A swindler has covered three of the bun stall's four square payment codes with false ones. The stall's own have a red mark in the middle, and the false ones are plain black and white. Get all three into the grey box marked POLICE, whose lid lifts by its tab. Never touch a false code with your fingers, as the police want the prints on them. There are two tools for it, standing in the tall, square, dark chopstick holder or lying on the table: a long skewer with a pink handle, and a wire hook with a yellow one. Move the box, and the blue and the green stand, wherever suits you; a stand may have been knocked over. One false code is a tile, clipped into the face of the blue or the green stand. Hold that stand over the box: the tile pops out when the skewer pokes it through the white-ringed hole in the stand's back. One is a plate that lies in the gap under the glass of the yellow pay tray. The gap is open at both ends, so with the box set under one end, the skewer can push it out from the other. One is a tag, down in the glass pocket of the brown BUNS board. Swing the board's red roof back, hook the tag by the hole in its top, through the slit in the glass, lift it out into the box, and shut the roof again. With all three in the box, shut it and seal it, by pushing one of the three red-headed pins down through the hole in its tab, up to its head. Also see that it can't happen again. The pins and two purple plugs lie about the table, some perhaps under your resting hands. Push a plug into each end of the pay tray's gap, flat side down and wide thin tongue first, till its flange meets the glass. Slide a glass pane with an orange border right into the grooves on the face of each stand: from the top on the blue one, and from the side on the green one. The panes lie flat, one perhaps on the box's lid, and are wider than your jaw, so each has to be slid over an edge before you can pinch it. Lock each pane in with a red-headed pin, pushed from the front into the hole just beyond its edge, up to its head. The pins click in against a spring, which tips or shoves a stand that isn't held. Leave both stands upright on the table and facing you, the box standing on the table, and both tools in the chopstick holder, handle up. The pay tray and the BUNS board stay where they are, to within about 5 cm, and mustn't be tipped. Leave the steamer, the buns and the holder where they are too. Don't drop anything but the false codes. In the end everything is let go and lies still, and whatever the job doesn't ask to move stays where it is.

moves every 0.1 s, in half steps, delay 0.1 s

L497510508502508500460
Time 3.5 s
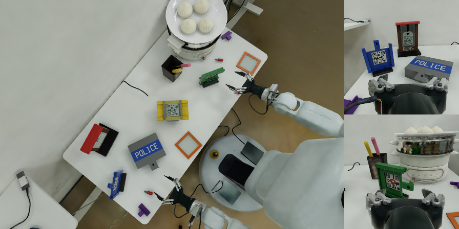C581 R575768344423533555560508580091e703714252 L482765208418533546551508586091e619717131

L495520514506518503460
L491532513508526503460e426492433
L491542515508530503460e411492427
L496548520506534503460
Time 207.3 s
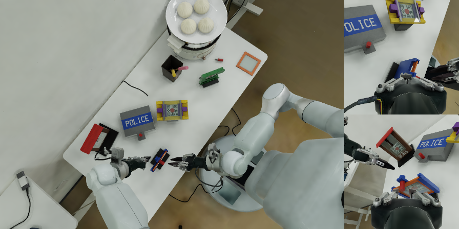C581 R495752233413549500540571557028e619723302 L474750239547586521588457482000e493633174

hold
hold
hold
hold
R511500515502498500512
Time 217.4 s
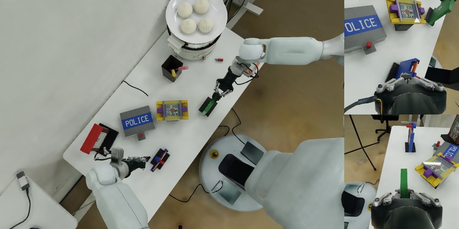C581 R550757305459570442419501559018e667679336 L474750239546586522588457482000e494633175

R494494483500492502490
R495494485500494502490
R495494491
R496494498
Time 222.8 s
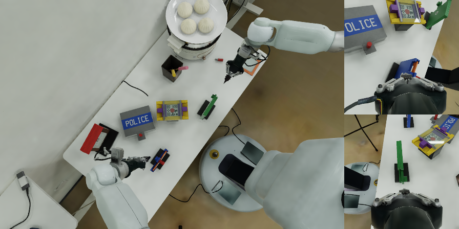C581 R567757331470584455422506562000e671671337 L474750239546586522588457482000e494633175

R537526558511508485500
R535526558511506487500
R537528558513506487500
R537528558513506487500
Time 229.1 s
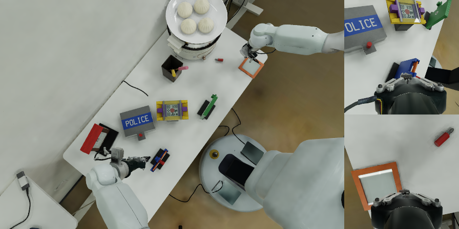C581 R610794381509599508439499579000e670673337 L474750239546586522588457482000e494633175

R517500473
R509500489
R502494500
R500488502
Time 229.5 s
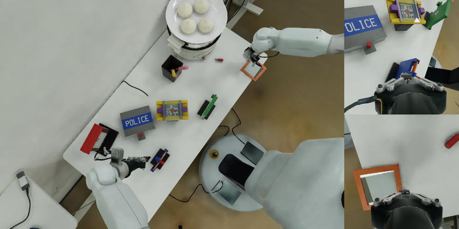C581 R612794377509599508439500579000e673672336 L474750239546586522588457482000e494633175

R497476506
R495468508
R495458510
R495454508
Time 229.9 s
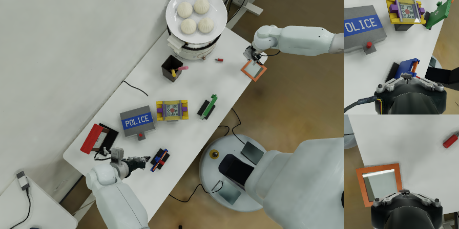C581 R613790377510599507439501579000e674670336 L474750239546586522588457482000e494633175

R495468508
R495486506
R498496504
R498496504
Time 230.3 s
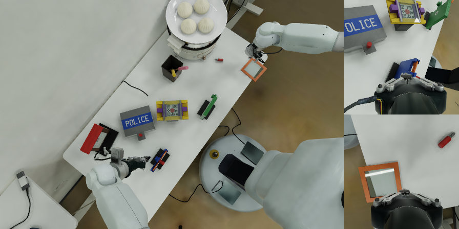C581 R612786378510599507439500579000e675668336 L474750239546586522588457482000e494633175

R498496502
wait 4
R492494497505496507524
R487488493513492513524
R488482483516488520519
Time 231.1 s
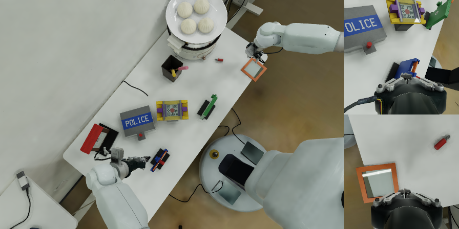C581 R609784378504599513437492577019e679666335 L474750239546586522588457482000e494633175

R488480475520486524505
R497484466519488528500
R504490456517490528500
R519496452515492528500
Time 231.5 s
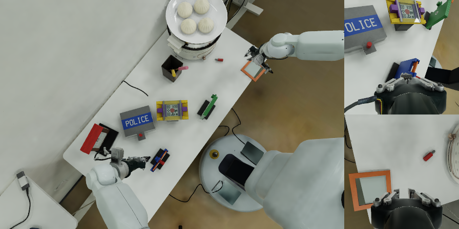C581 R604779375480594528435466568023e689657330 L474750239546586522588457482000e494633175

R519502446513494529500
R527506446513498527500
R527508444513500527500
R528510442513504529500
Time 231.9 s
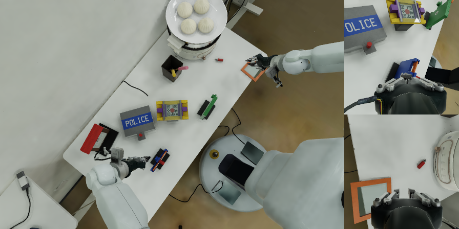C581 R605777368460583538443445561023e696650326 L474750239546586522588457482000e494633175

R528512442511506529500
R528516440509510527500
R526518442512514525500
R520520434510514525500
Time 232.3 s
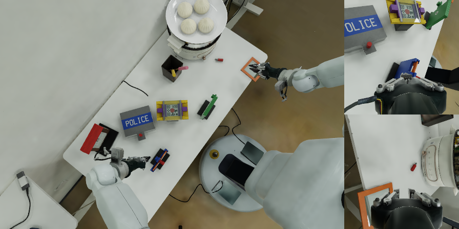C581 R608775359443563553465423554023e695651326 L474750239546586522588457482000e494633175

R518520433510516525500
R520522438512520523500
R520526440512524519500
R518530439511524515500
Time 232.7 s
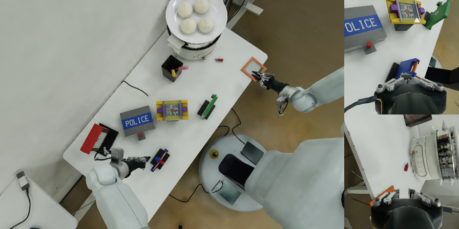C581 R611775351442547567486414549023e691663328 L474750239546586522588457482000e494633175

R516530439513526515500e482618474
R519532446515528511500e499624452
R525536450513530507500
R528540460516532504500
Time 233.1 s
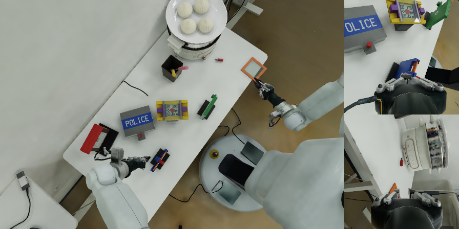C581 R613778343452531582504408538023e689686321 L474750239546586522588457482000e494633175

R545544472518538500500e571622320
R554552481519540494500e541612323
R548552486517536490500
R535542495517532490500
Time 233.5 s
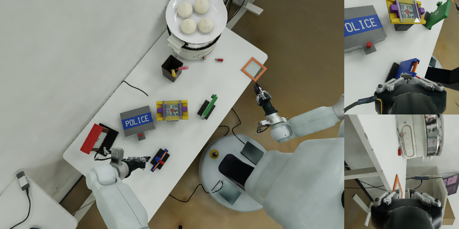C581 R618784340471518594510403521023e698708292 L474750239546586522588457482000e494633175

R524536496515526489500e472564397
R522530496511520491500
R517520494505512492500
R513516495505510492500
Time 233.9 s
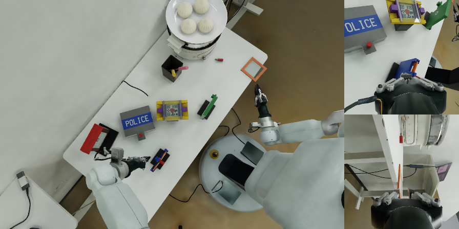C581 R622790340487508599507401509023e693721273 L474750239546586522588457482000e494633175

R512514497507512491500
R514520497509514495500
R506514499504508496500
R502508496
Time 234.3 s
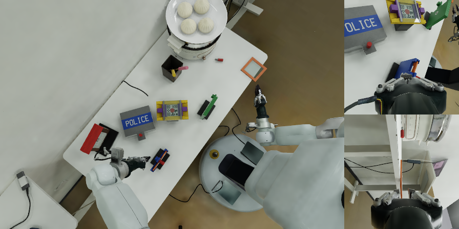C581 R623792340493503600504400503023e689724266 L474750239546586522588457482000e494633175

hold
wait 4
R506506499502506496500
R510508497505510492500
R510510497503510492500
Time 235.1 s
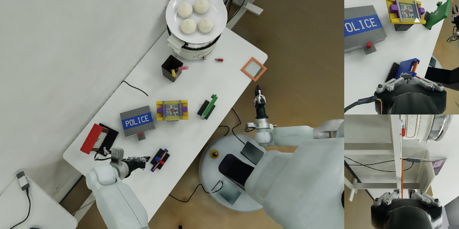C581 R624793340495501600503400501023e687726262 L474750239546586522588457482000e494633175

R506506499498508496500e481510410
R504502500496504498500e489504427
R525506494496510498500
R516504496e505500513
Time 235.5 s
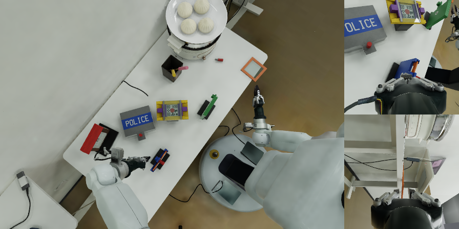C581 R624794340497500600500400500023e684728249 L474750239546586522588457482000e494633175

R504502498e507500531
Re509500535
Re511498535
Re511498535
R503500514
R503500526
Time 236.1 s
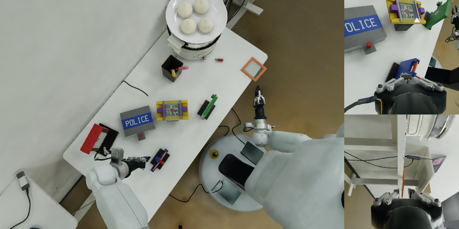C581 R625794340499501600500400501023e683728247 L474750239546586522588457482000e494633175

R500498538
R500498538
R499496534e494504501
R498496522e495502491
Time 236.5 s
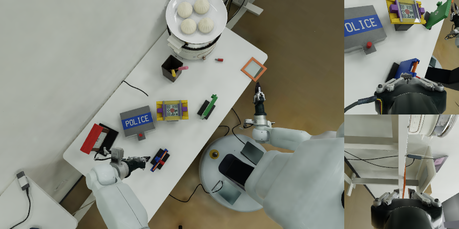C581 R625794346499500600499400500023e683728249 L474750239546586522588457482000e494633175

R503498514
R499500514
R498498518
R498498520
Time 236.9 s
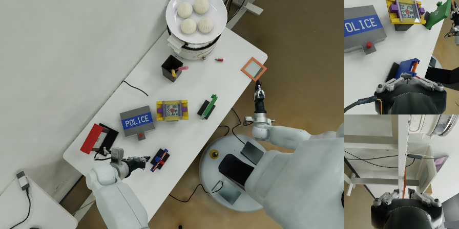C581 R626794349499501600500400501023e682729249 L474750239546586522588457482000e494633175

R498498520
R498498520
R499498514e496502496
R499498508500500502477e497502492
